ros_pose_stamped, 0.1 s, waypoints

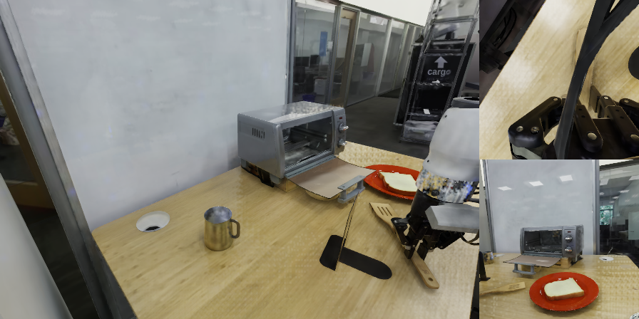R 350 -1 19, 1 0 -100, 76 64 1, 23. Camera 299 564 444, 70 -58 -41, -64 -77 -1
pose: {position: {x: 0.3499, y: -0.0008, z: 0.0187}, orientation: {x: 0.421, y: 0.907, z: 0.003, w: 0.003}}
gripper: {position: 0.0229}

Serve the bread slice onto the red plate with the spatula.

pose: {position: {x: 0.3517, y: -0.0006, z: 0.0159}, orientation: {x: 0.420, y: 0.907, z: 0.002, w: 0.001}}
gripper: {position: 0.0000}
